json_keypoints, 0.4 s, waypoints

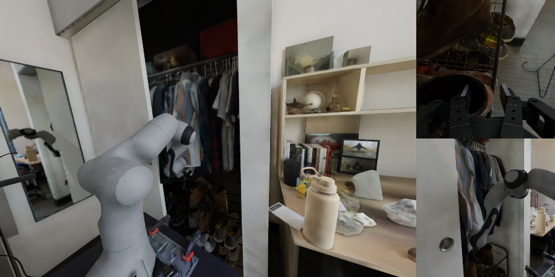R 571 222 -96, 19 -44 -88, -96 -28 -6, 39. Camera -133 -413 494, 84 52 -17, 52 -85 -7
{"arm": {"points": [548.4, 274.5, 10.0, 599.1, 230.4, -93.7, 542.7, 213.8, -97.5]}}

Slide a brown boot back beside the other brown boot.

{"arm": {"points": [539.9, 269.1, 50.1, 590.5, 225.3, -53.8, 534.2, 208.5, -57.4]}}
